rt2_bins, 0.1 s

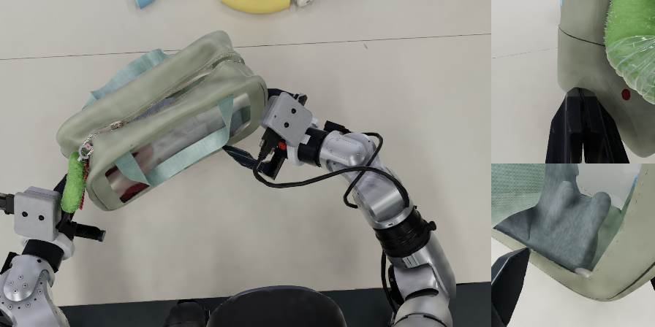R 346 10 122, 49 80 -35, 86 -52 1, 83. L 280 239 134, 90 -24 -36, -26 -97 -1, 0. Camera 79 24 926, 25 -2 -97, -7 -100 0

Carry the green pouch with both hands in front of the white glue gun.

0 127 112 128 128 129 123 0 131 113 128 128 128 123 255
